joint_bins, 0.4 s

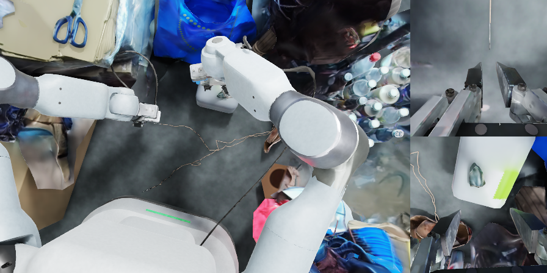R joints -145 -83 71 72 40 -29 -48, 528 -92 231, 6 -17 -98, 93 36 -1, 62. L joints 161 56 -69 -92 -60 32 8, 354 192 86, 0 -3 -100, -99 -13 1, 17. Camera 277 -67 1203, 6 1 -100, 26 -97 0

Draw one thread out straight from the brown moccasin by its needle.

127 128 129 128 126 127 127 156 129 137 134 133 120 127 123 37
